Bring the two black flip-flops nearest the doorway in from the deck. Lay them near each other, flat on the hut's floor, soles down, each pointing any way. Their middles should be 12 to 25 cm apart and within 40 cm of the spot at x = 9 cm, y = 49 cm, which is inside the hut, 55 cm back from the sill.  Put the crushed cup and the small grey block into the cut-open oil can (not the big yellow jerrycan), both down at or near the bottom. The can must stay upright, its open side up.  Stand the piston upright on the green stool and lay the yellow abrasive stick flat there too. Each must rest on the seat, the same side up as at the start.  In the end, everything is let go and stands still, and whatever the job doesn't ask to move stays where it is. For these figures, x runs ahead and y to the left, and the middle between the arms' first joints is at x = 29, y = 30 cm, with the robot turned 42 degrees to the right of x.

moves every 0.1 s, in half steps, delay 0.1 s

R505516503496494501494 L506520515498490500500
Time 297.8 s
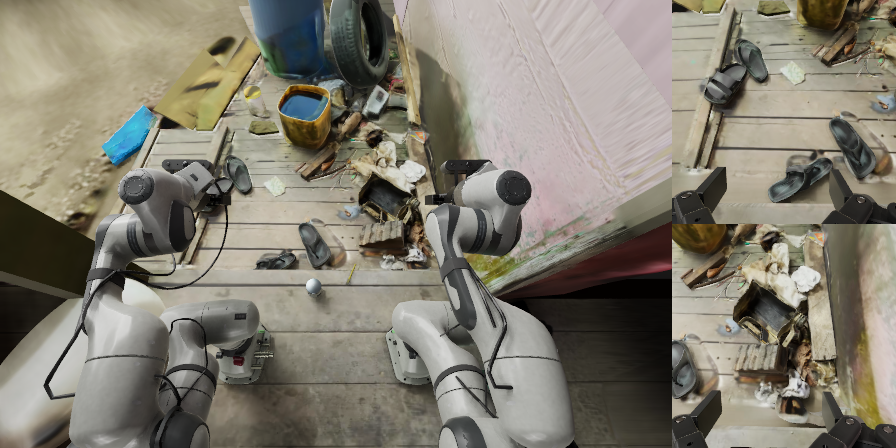C563 R580694369500589546600499501088e568646220 L402695367501589546600500499088e419645219

R507530507494486499494 L511540533494478501500
R516558514488474500495 L521572559490464503500
R519574519484466498500 L525586573488456502500
R528596524479458497500 L529600572488450502500
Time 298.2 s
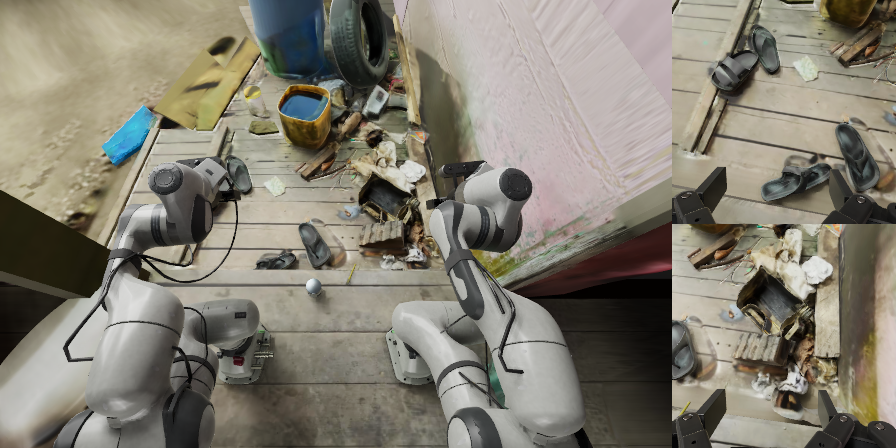C563 R582703370495592540599499515082e571641226 L406705375492591540598500519088e423637230

R531602530479452493500 L529602568488446500500
R533608529479452493500 L527606557486446500500
R533608529478452491500 L528606550486446498500
R534606527480452487500 L526608538487446496500
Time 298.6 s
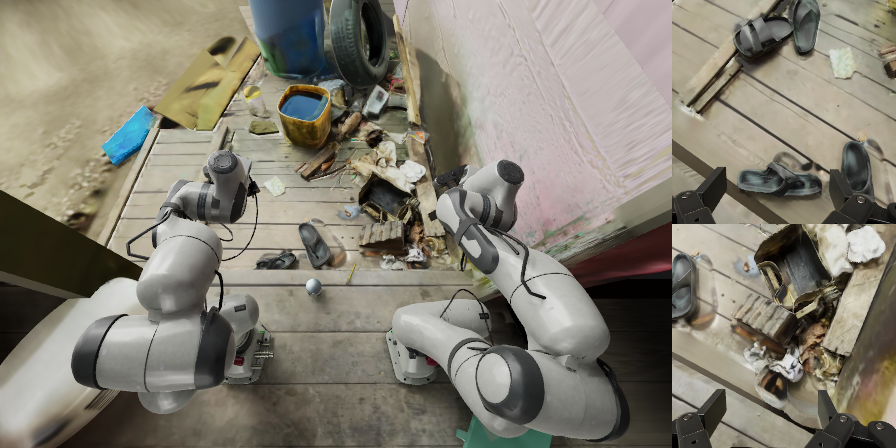C563 R588726374489597521587499549081e580628248 L412729387480595525583503556088e429623260

R535606529481452485500 L527612530489446496500
R535608529483450484500 L524616514489446494500
R535610529483452482500 L526616508491446491500
R535610529487452480500 L523618494493446491500
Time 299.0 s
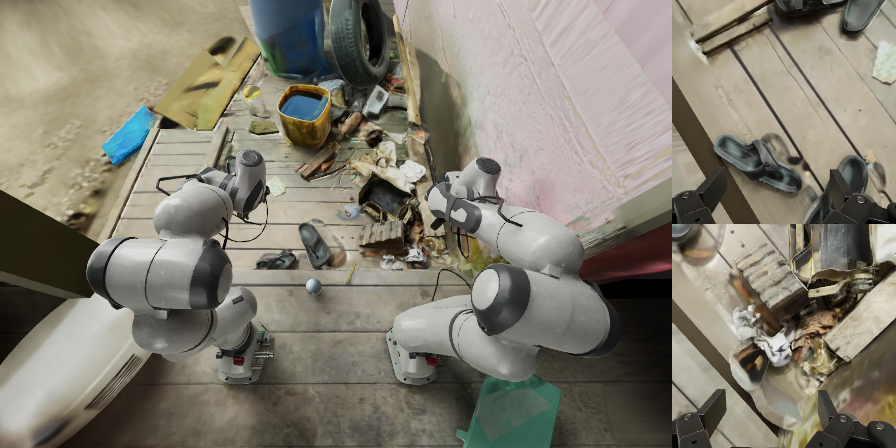C563 R595749379496600504563500578081e580621277 L418753390479598507553506585088e423621290

R533610529489452479500 L524620486493448491500
R534610527491452479500 L524622472492448489500
R537610529492452477500 L519618465494448489500
R533610531494452477500 L519618455498450488500
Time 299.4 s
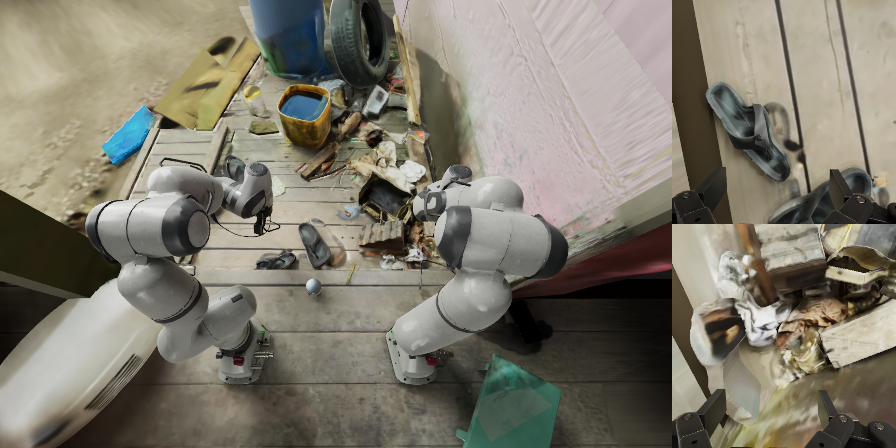C563 R602772384512599496530500595081e570625308 L423779385487599493515509598088e407628313

R535610529496452476500 L521616450498452488500
R534596525499458478500 L519610451500454488500
R530584522501462482500 L515606455500456490500
R519558517502472488500 L515582465503466491500
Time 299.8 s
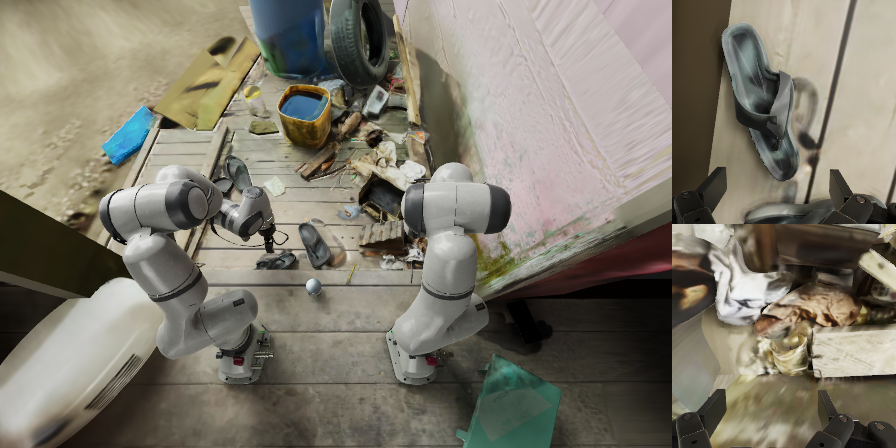C563 R609794389529596500496501600081e560638331 L427803374500599488479511597088e400638329

R514540514502482490500 L512562474501476494500
R509514509501492494500 L503526491502488498500
R503502504 L500506498
L501496504
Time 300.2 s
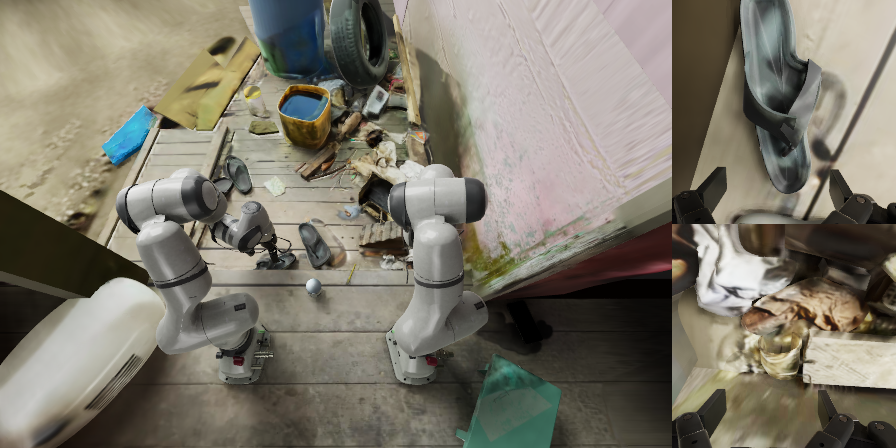C563 R611801391534594505485500599081e555646339 L429813370506599489465512593088e400646338

hold
hold
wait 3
R508522501 L502520498
R516542502 L501540496
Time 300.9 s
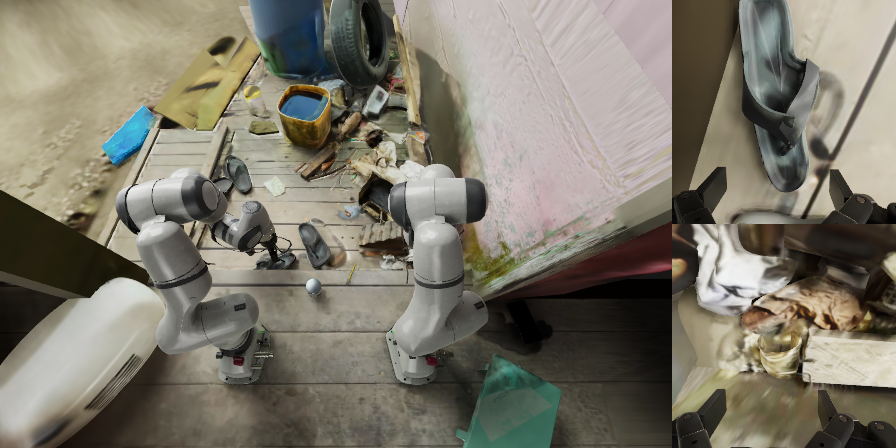C563 R611801391534594505485501599081e556647340 L429813370505599490465512593088e401647338

R527572506502498502500 L503568495500498500500
R530584510 L501580496500496502500
R526578508 L502576498
R522566511500498500500 L502564500
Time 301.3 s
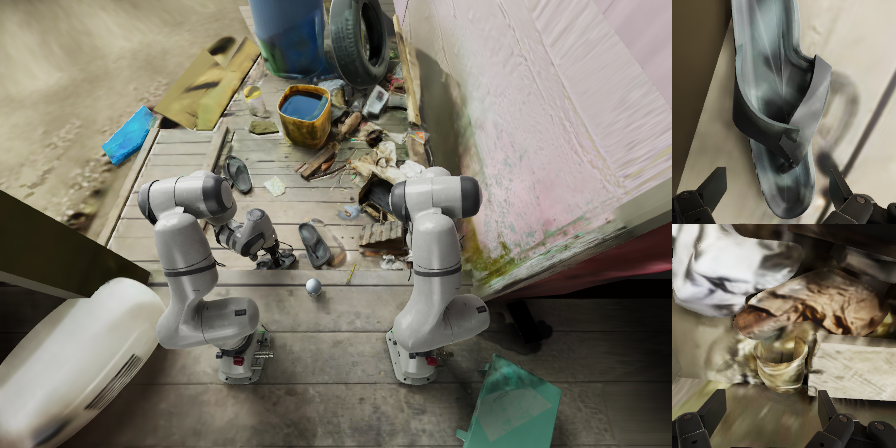C563 R617815391534594505484500599081e559658349 L429827368505599489464512592088e405657347

R516556510 L500554500
R519558507 L498552498
R517548505 L502540500
R513536506 L500528502
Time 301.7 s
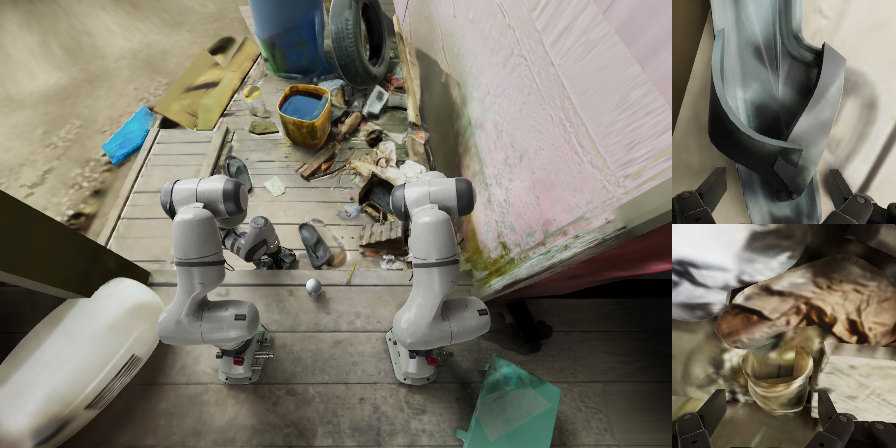C563 R621826392534594505483501599081e562669355 L430838367505599489464512592088e411667353

R507524505 L498518500
R505524503 L498518500
R503516504500500500464 L500512502502498500469
R501506504502500500464 L499504504502500500469
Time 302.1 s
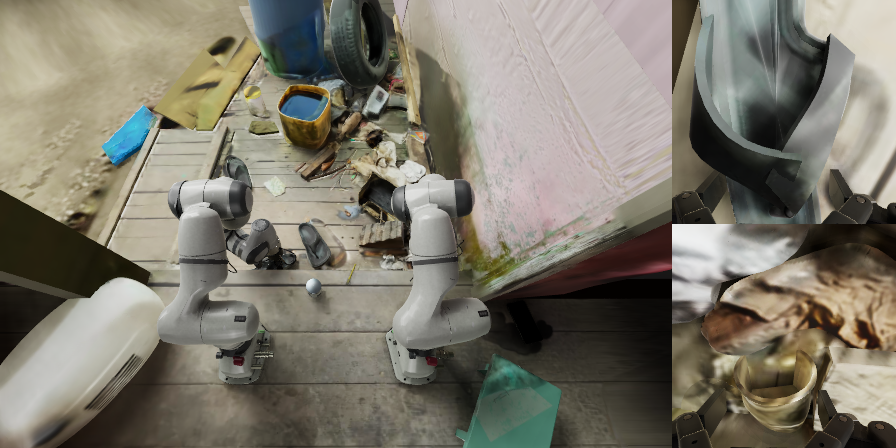C563 R622831393534594505483501599080e563673357 L430842366505599489463512592086e412671355

R498500502500500500468 L498498502500500500472
R500500498500500500478 L498502502500500500479
R500502498500500500481 L498502500500500500479
R500502498500500500481 L498502500500500500479
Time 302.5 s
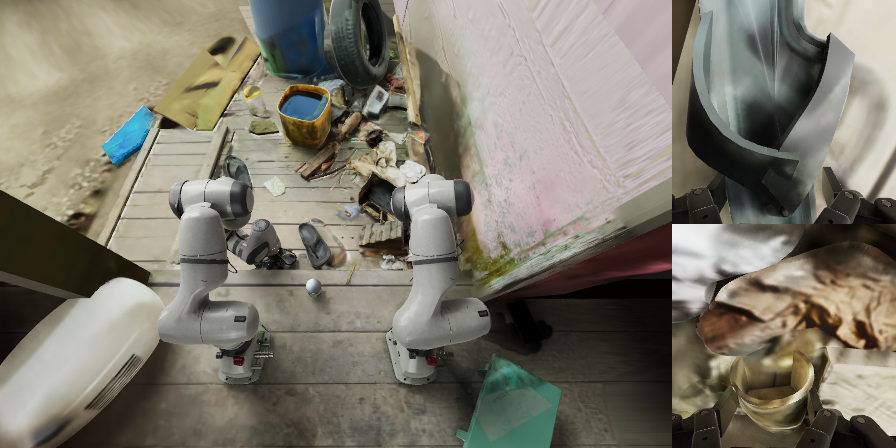C563 R622831393534594506483500599065e563673357 L430842367505599490463511592078e412671355

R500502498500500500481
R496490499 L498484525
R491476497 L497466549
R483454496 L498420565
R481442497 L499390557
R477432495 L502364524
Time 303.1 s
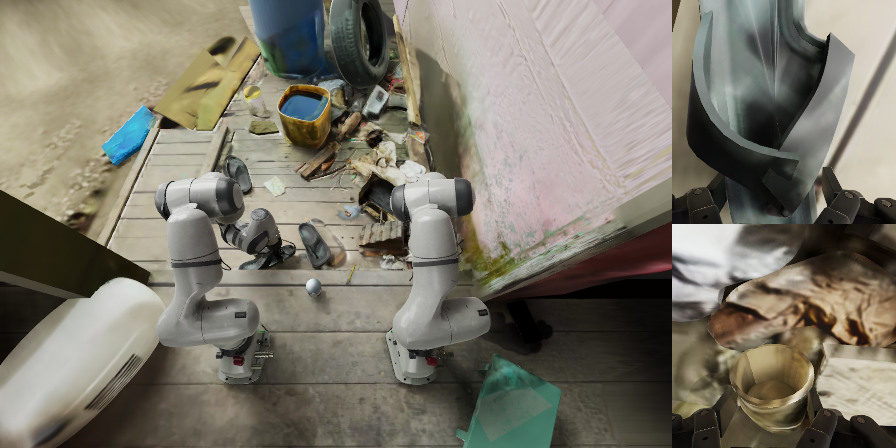C563 R620825393534594506483500599063e562668354 L429832377505599490463511592078e406663350

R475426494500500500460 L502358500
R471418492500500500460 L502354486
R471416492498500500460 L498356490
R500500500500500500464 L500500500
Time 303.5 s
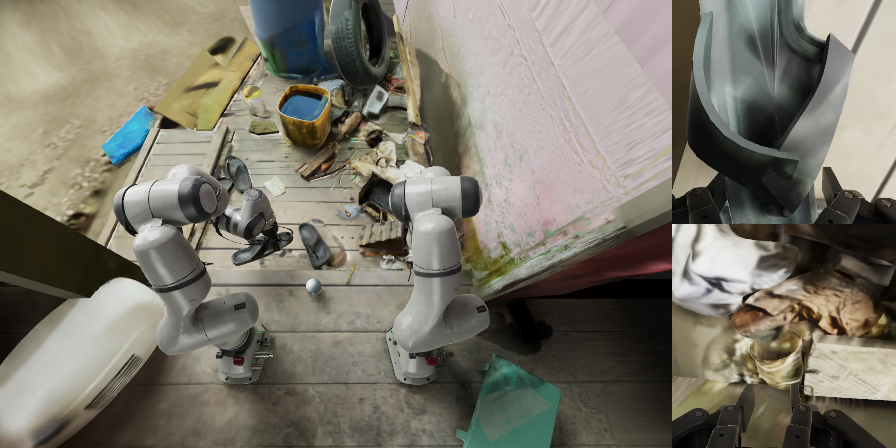C563 R614810392534594506483500599030e558655347 L429803380505599490463511592078e401642334

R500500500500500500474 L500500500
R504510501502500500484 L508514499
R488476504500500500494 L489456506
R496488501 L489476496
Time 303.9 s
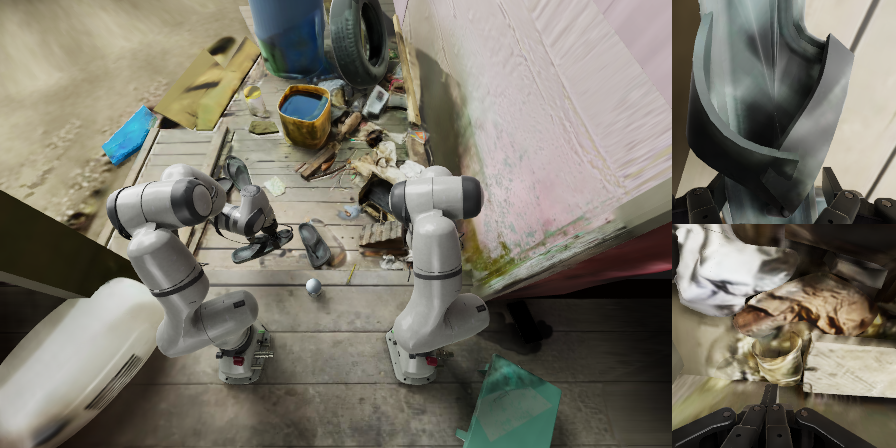C563 R613808392534594506483500599000e558653345 L429800381505599490463511592078e401640331

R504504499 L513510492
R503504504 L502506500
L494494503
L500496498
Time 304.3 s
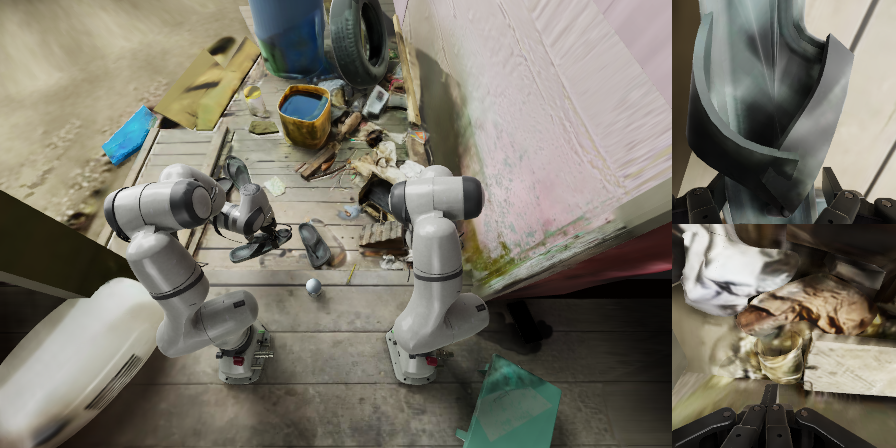C563 R613808392534594506483500599000e557652344 L429799380505599490463511592078e401638329

L503502495
hold
hold
hold
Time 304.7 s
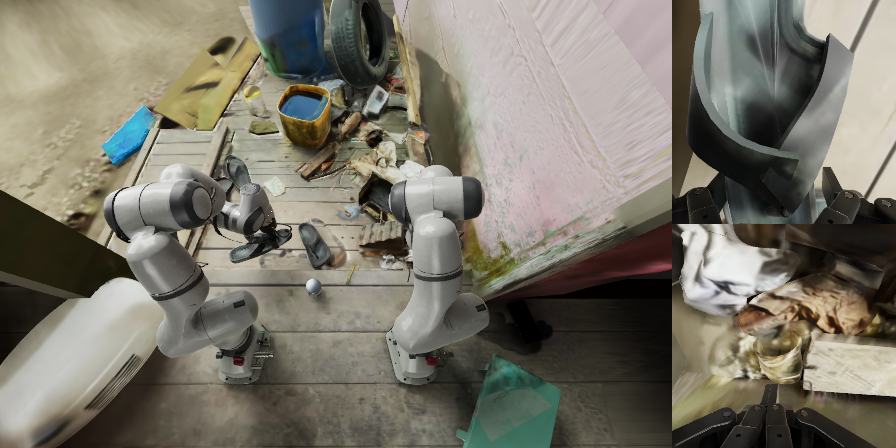C563 R613808392534594506483500599000e557652344 L429799380505599490463512592078e402638329

hold
R502506498505498503540 L500472498502500502490
R504510497507496505540 L497444496
R507514493509494505540 L498398490501502504490
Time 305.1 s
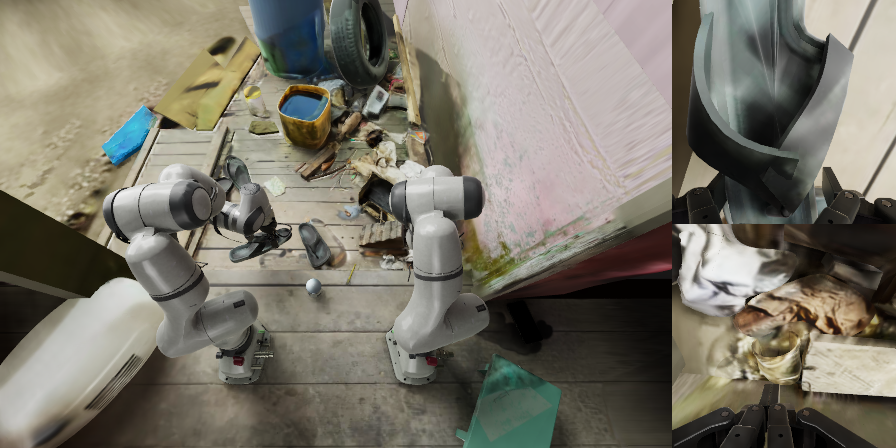C563 R613808392533594507482499598007e558652345 L429797380504599491463510592078e403635325

R507514495507494503540 L498376486499506504490
R502514498507494503540 L508366489498512502490
R504512497507494505540 L517366489500518500490
R505512495507494505540 L546390469500526498490
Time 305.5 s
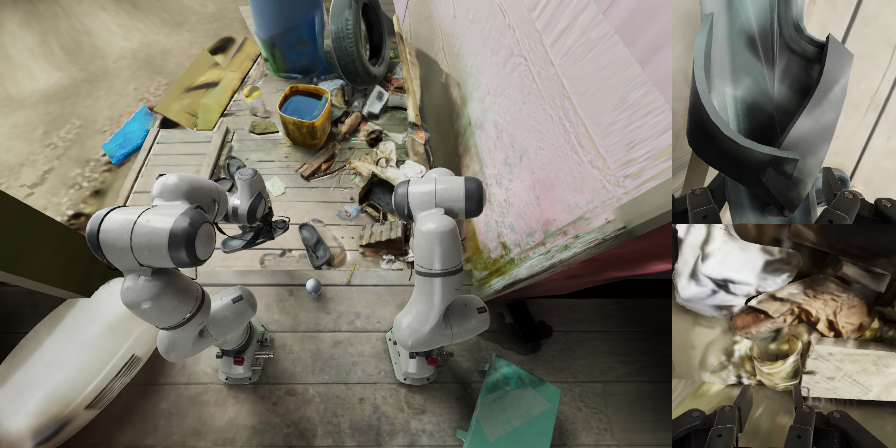C563 R615812391530595513478493597044e561655347 L430771379501600492469508595078e415623302

R507512495507494505533 L570410445500530500490
R504514499507496503524 L595446419500530500490
R502514500507496503514 L594462413502530500490
R507522503504496501505 L593480409502528498490
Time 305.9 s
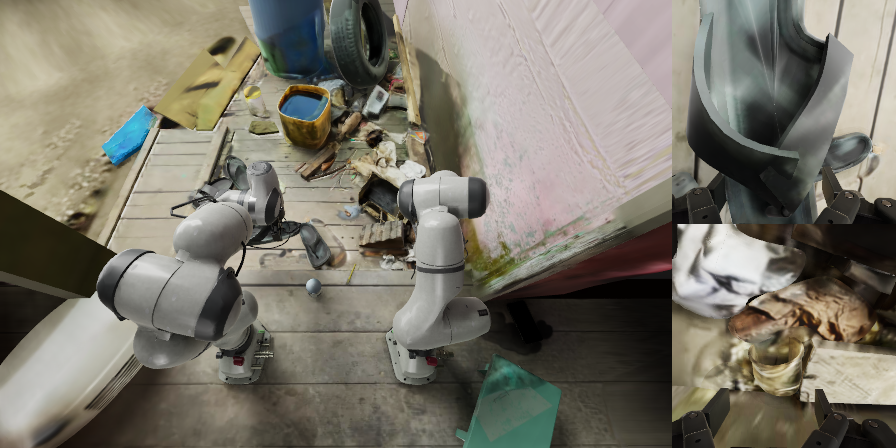C563 R616814390526595518476488596079e564659350 L446754367498600492491508599078e431621276

R511532504504498501500 L594486411502526498490
R514540510 L595490409502526500490
R512542512 L593490409502526500490
R510540515 L588492404502524500490
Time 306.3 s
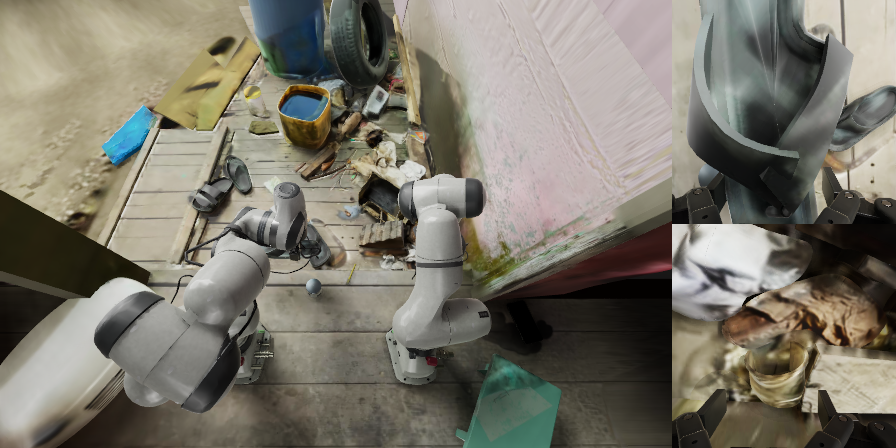C563 R618821391525595520475486596081e566666354 L466751348497600494513506599078e433625255

R510540513 L584494400500524498490
R509532509 L577498393502526498490
R509524509 L570498390502528500490
R507516509 L559500384502526500490
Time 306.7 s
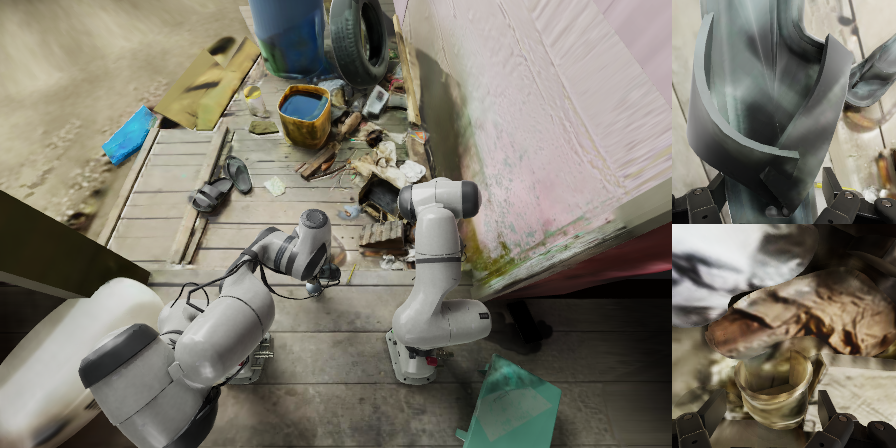C563 R619829393525595520475486596081e568674357 L484750327497600496533505594078e426629241

R505516507 L553502381502526500490
R505508503500500500464 L540506377502526498490
R502500502500500500464e510496498 L533508374502526498490
R502494502500500500467 L527508372500526498490
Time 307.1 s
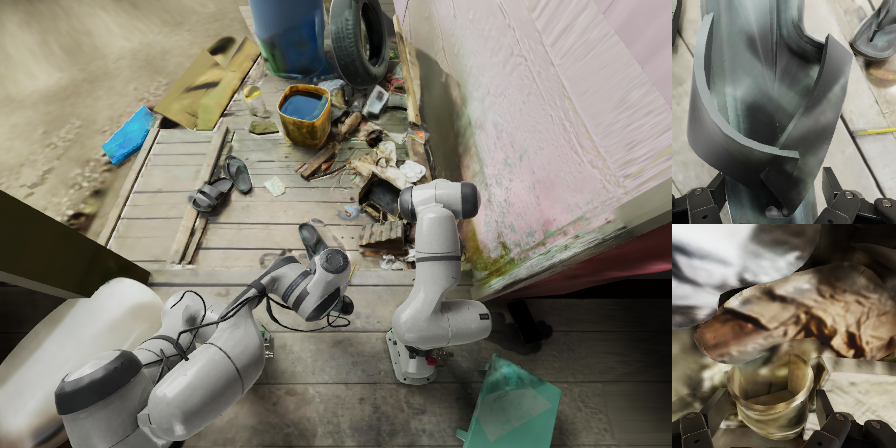C563 R620832394525595521475486596073e569677358 L495751301497600498552503586078e414635232

R500496500500500500477 L525508371500524500490e443528470
R500496500500500500478 L517512372502524500490e443530474
R500496500500500500478 L511514371502526500490
L496520371502526498490
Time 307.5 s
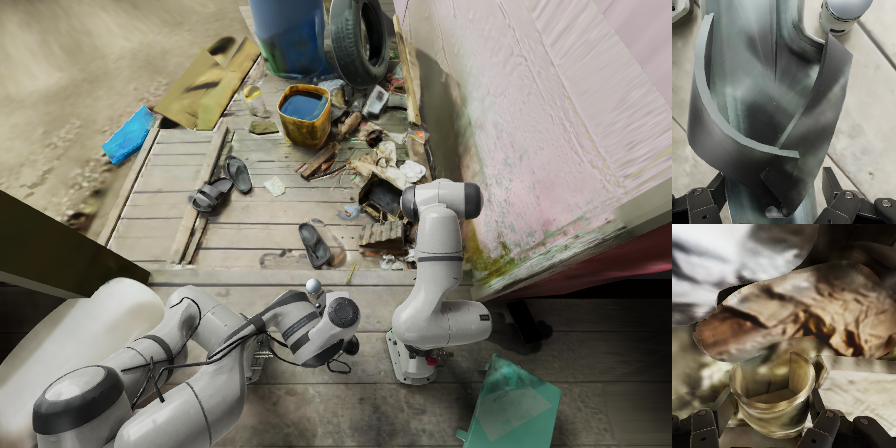C563 R620832394525595521475486596068e571676358 L499753273497600500568502574078e401640227

L489522372500526498490
L475528376502526498490
L467530378502526498490
L462532382502526498490
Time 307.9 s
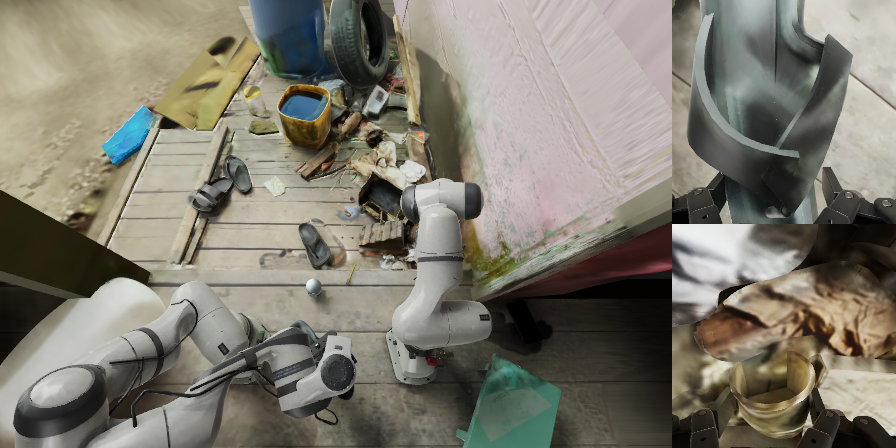C563 R620832394525595521475486596068e571676358 L495758246498600501582501558078e389643228

L458534383500526498490
L458536383500524498490
L458536381500524498490e470518501
L459540389500524498490e480520491
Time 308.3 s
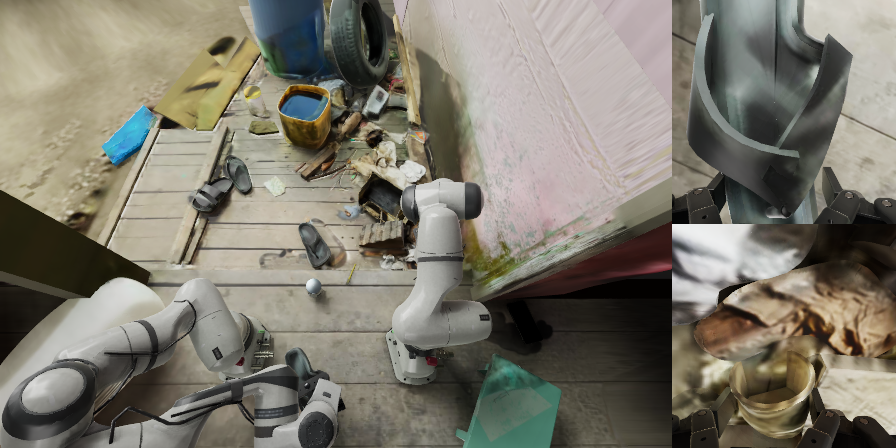C563 R620831394525595521475486596068e571676358 L486765220500600502591499540078e380645230

L462544397500522498490
L478562435502514498490
L490576463500506500490
L503570491
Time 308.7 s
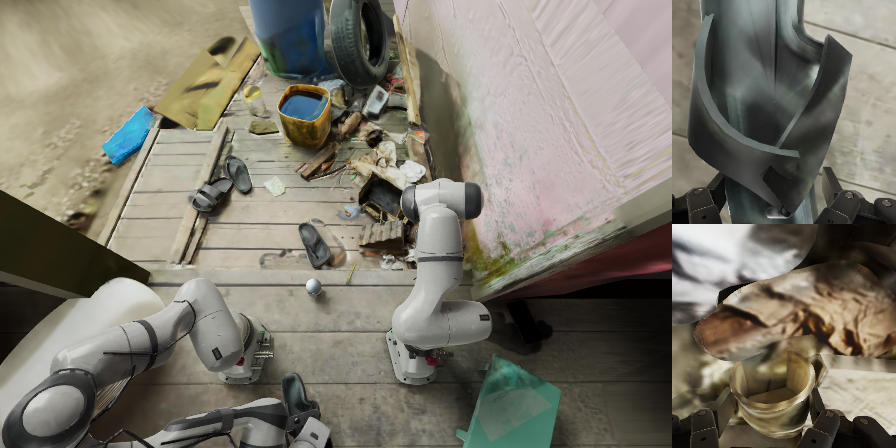C563 R620831394525595521475486596068e571676358 L478775202502600502596498527078e378649228

L505552495
L502532498
L500526500
L502516500500502500514
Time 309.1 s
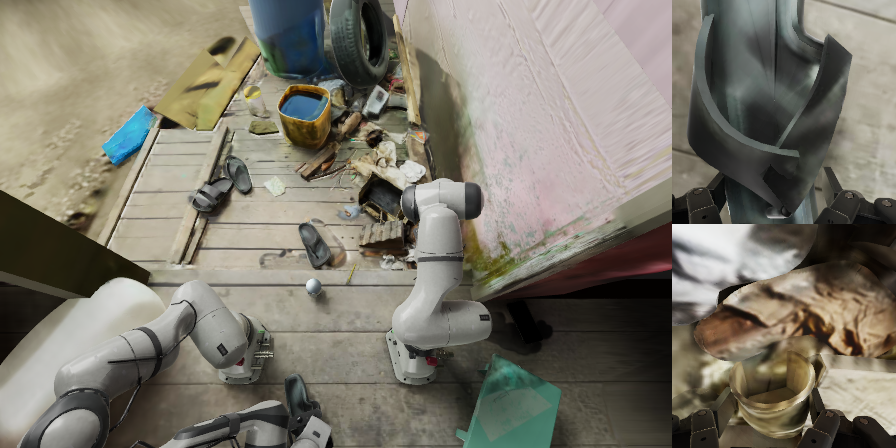C563 R620831394525595521475486596068e571676358 L479785202501600502596498527078e383652222

L502508500500502500510
L502504500500500500510
hold
hold
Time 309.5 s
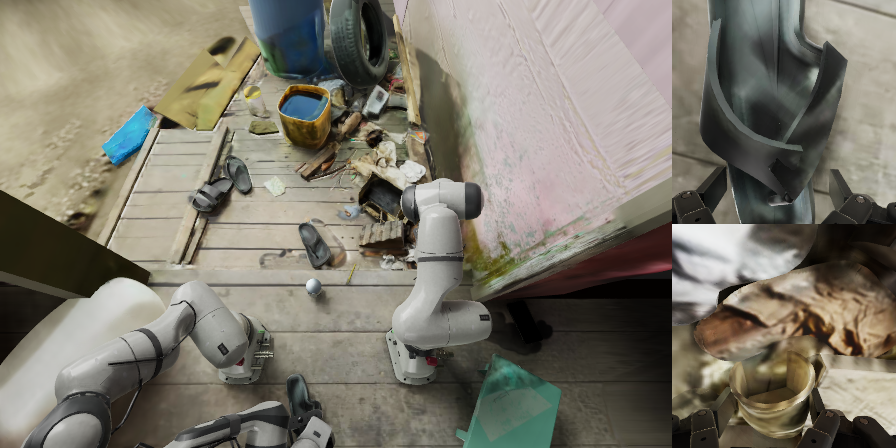C563 R620831394525595521475486596068e571676358 L479786201502600502596498526088e383653221

hold
hold
hold
hold
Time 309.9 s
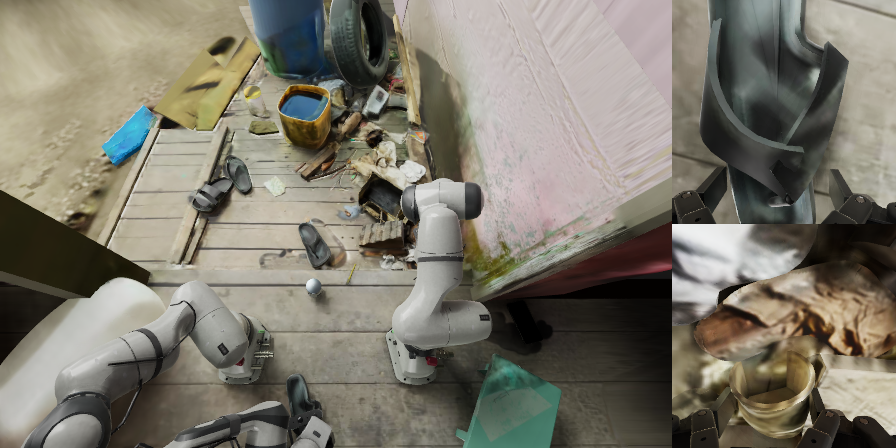C563 R620831394525595521475486596068e571675357 L479786201502600502596498527088e383653221

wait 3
R497488496 L500472502
R495476493 L500442502
R491466491 L500402514
R491466491 L500384528
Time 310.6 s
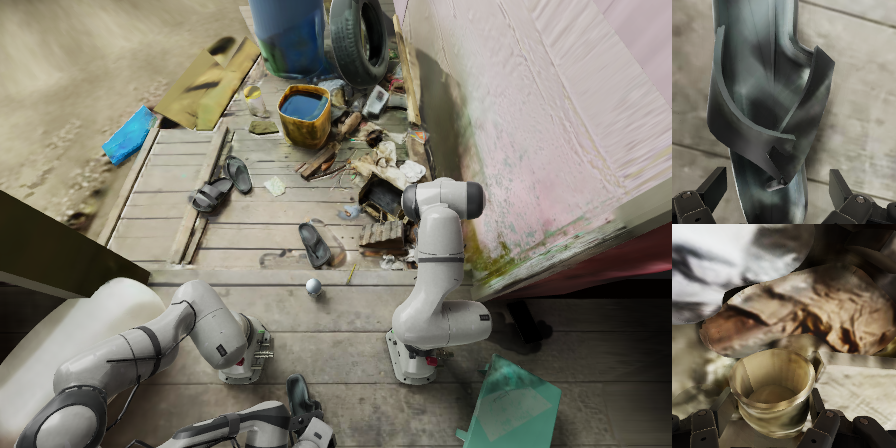C563 R620828393524595521475486596068e570672356 L480779201502600502596498526088e381651224

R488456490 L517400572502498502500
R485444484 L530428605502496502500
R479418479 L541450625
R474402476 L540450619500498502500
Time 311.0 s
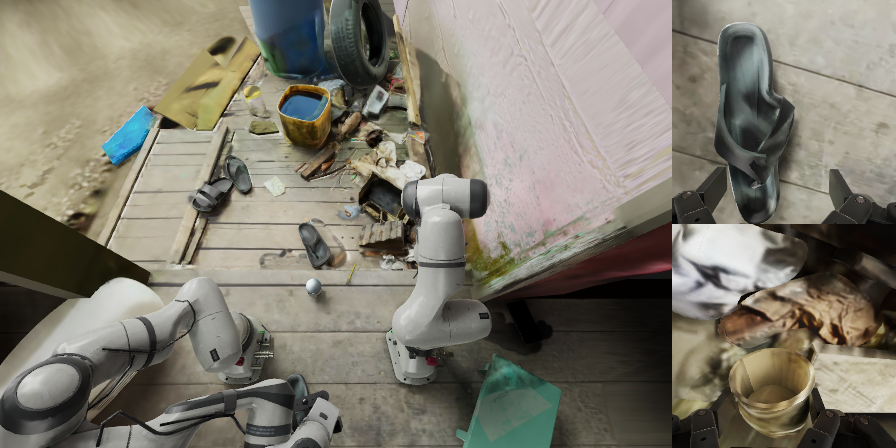C563 R617818391525595521475485596066e568662351 L486760218502600503596498528088e377645233

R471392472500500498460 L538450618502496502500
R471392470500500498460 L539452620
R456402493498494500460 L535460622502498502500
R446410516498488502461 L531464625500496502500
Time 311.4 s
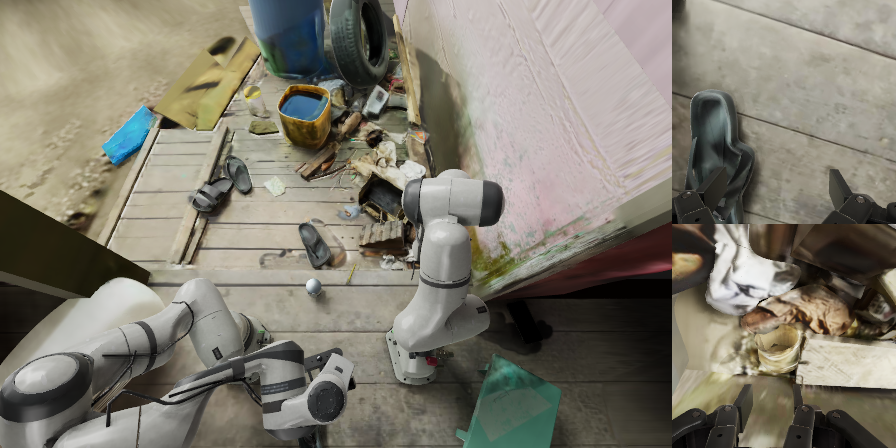C563 R610797387524595521473485595034e563643337 L495750243502600504595497531088e381643232

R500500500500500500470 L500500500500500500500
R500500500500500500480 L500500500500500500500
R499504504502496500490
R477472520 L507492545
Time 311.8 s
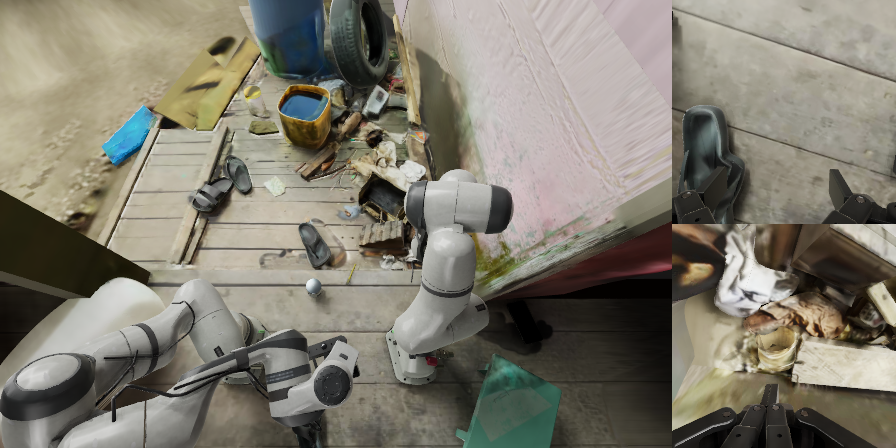C563 R607791388523595522470485594000e563637331 L497748250502600505595496531088e384642232

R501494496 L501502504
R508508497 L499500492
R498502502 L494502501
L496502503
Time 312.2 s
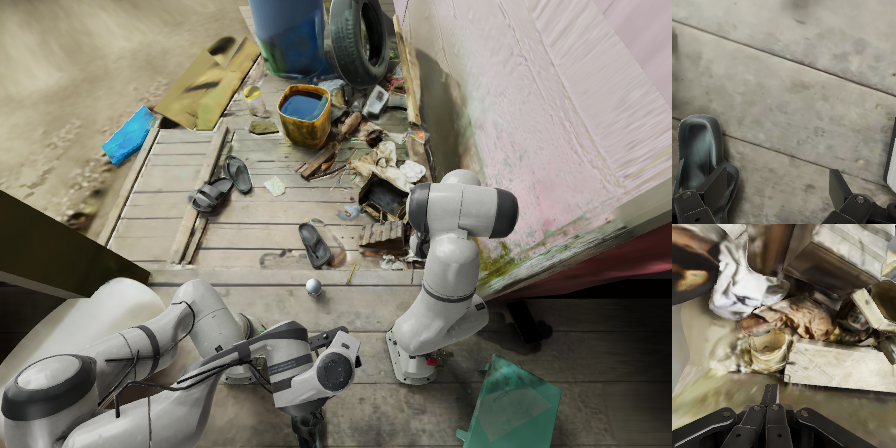C563 R606789389522595522470485594000e563635328 L498747253502600504595497532088e385642231

hold
hold
hold
hold
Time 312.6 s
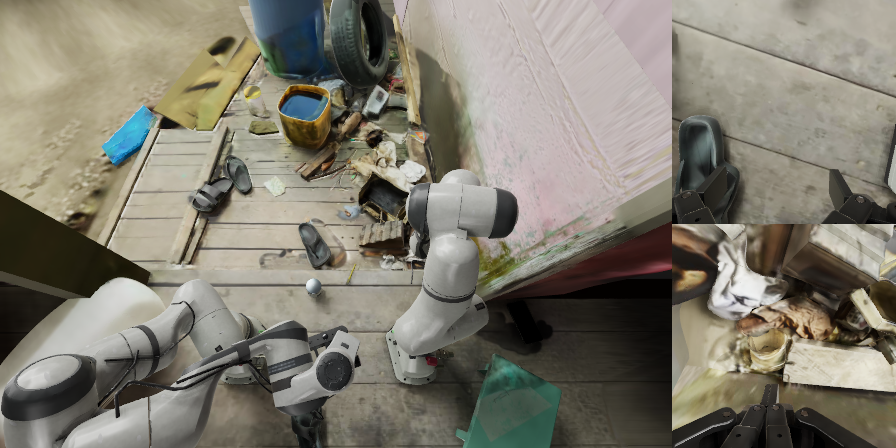C563 R606789389523595522470485594000e563635328 L497747253502600504595497532088e385642231

R500504500500506500540 L510496529
R502506500502510502540 L521494557
R502512502503518504539 L525496599500498502500
R503516504505526507530 L522500618500496502500
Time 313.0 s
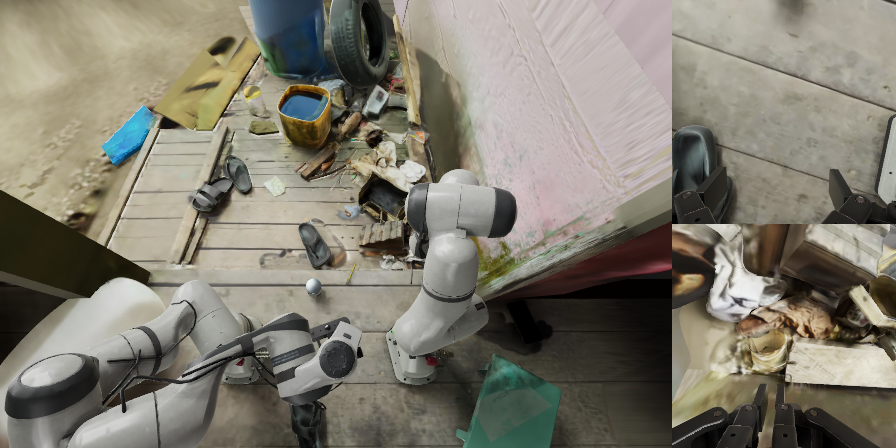C563 R606790388523595522476484596016e562635328 L500747261502600504595497533088e390640231

R503520504507532507520 L516504629
R505522503509538507511 L508508630500498502500
R503524504511540506500 L500512632
R503524504513540506500 L500512632500498502500
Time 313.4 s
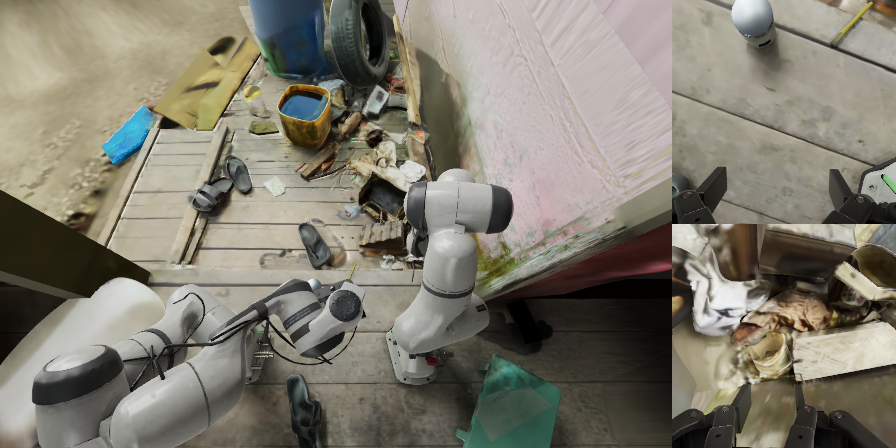C563 R607793389524595521503478597042e562638332 L502748288500600505594498535088e405633235

R507524503513542506500 L496516630
R504524501513542504500 L491518629500498500500
R503524504512540502500 L483520628500496500500e573474568
R503524504514540502500 L477522627
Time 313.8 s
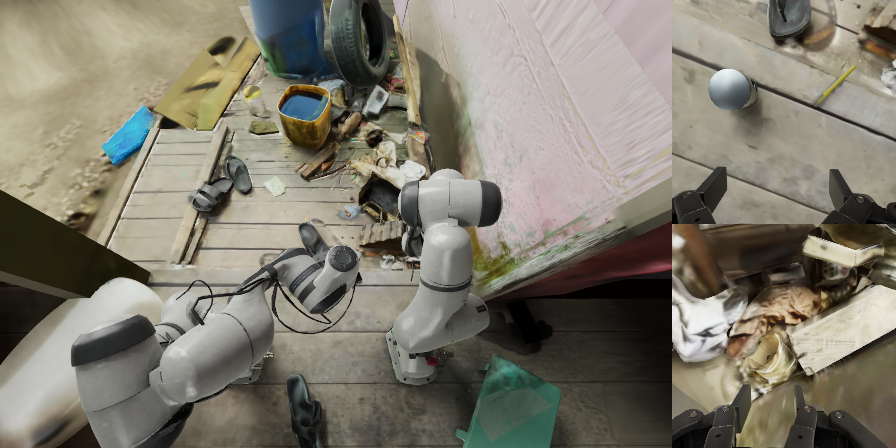C563 R608798389527594522534470589042e560643337 L500751316500600505593498537088e421627247

R502524502514542500500 L468526624500498502500
R505522503512542500500 L462530623
R503522504512542498500 L453534618500498502500
R503522504512542498500 L449536615502496502500
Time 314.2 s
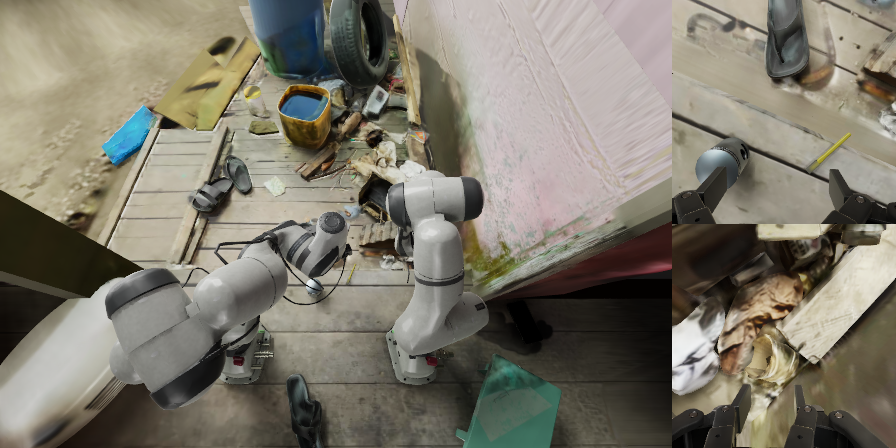C563 R608802389533592522560462570042e553649341 L492757342499600505592499539088e431622266

R506524501511542494500 L442538612
R504524501511542494500 L440538610502498502500
R504522501511540492500 L440542610
R504520499511540492500 L444546610500496502500
